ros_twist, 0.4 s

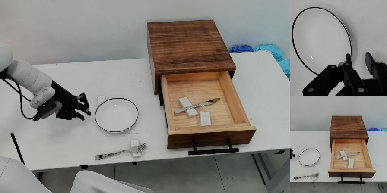R 307 353 86, 32 -38 -87, -54 68 -50, 30. Camera -179 -82 863, 63 24 -74, 36 -93 0

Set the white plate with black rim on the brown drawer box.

twist: {linear: {x: 0.020, y: 0.007, z: 0.011}, angular: {x: 0.00, y: 0.01, z: -0.09}}
gripper: {position: 0.030}
